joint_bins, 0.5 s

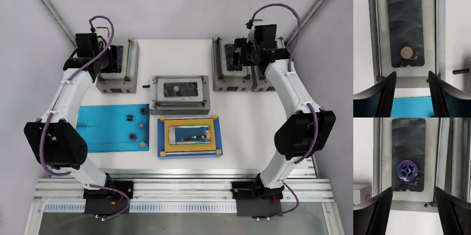R joints 6 114 102 -33 3 3, 529 -253 171, 71 3 -70, 4 -100 0, 64. L joints 0 107 92 -30 0 2, 498 305 169, 71 -1 -70, -2 -100 -2, 47. Camera 20 24 844, 34 0 -94, 0 -100 0

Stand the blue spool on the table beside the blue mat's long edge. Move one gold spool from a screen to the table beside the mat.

129 135 139 125 128 128 196 129 136 139 124 129 129 144
